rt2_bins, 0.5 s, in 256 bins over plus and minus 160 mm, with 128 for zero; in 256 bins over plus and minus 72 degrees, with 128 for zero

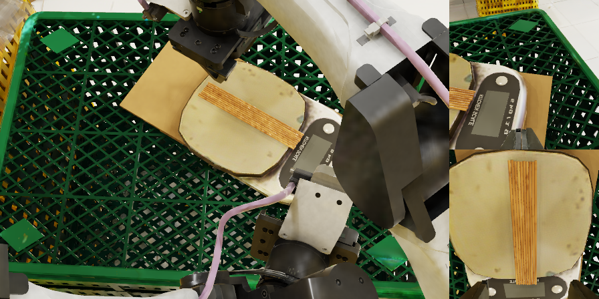R 348 36 156, -1 -3 -100, 84 -54 1, 39. L 201 -69 119, 86 -32 -40, -34 -94 1, 0. Camera -1 -7 737, 38 7 -92, 3 -100 -6

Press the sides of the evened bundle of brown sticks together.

0 128 129 128 128 128 128 142 128 128 128 128 128 128 255
